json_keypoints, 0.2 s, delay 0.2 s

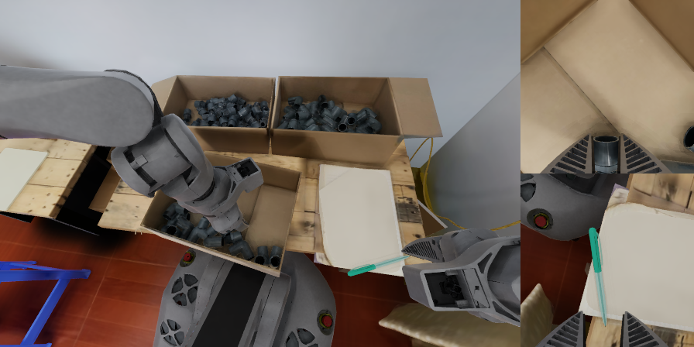R 295 -306 112, 20 6 -98, 86 47 20, 34. L 275 49 29, 11 -8 -99, -58 -82 0, 23. Base. Camera 148 -102 571, 43 25 -87, 38 -92 -8
{"right": {"points": [271.0, -313.4, 228.9, 271.3, -318.2, 106.0, 317.8, -293.2, 117.0]}, "left": {"points": [261.6, 58.6, 147.8, 262.3, 31.5, 29.0, 286.8, 66.4, 28.9]}, "base": [0.0, 0.0, 0.000]}

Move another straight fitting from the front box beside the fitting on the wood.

{"right": {"points": [270.9, -313.4, 228.9, 271.1, -318.4, 105.9, 318.2, -293.0, 117.1]}, "left": {"points": [260.7, 59.8, 207.0, 267.3, 33.8, 88.6, 288.4, 63.9, 88.9]}, "base": [-0.1, 0.0, 0.000]}
